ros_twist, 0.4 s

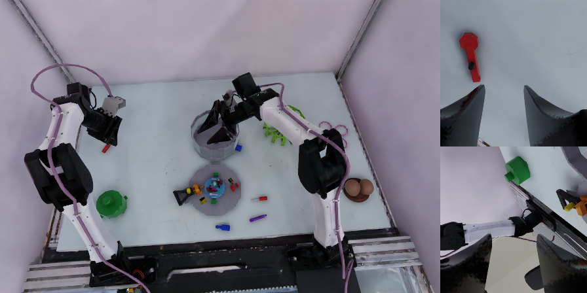R 370 28 190, -4 86 -52, -31 -50 -81, 46. L 442 379 89, 27 -21 -94, -56 -83 2, 41. Camera -91 5 923, 49 -2 -87, -7 -100 -1

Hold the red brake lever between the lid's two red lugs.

right_twist: {linear: {x: 0.000, y: 0.000, z: -0.002}, angular: {x: 0.00, y: 0.01, z: 0.01}}
right_gripper: {position: 0.047}
left_twist: {linear: {x: 0.022, y: 0.052, z: -0.032}, angular: {x: 0.03, y: 0.02, z: 0.09}}
left_gripper: {position: 0.042}
